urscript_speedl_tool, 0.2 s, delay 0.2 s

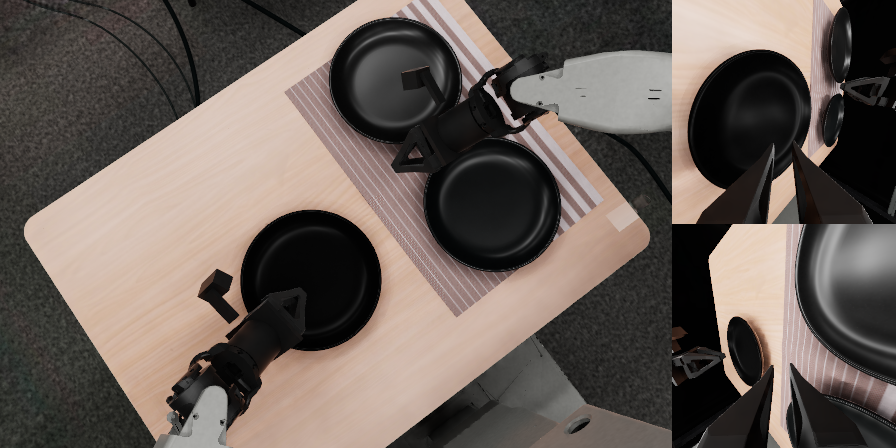R 109 845 230, -65 72 -25, 57 68 46, 19. L -46 841 29, 43 70 57, 59 -70 41, 21. Camera 917, 1 99 16, 100 -1 0

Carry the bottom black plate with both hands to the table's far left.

speedl(in_tool([-0.052, -0.052, 0.064, 0.01, -0.09, -0.03]), a=5) # right
rq_move(198) # right
speedl(in_tool([0.015, -0.072, -0.041, 0.09, 0.04, -0.04]), a=5) # left
rq_move(192) # left
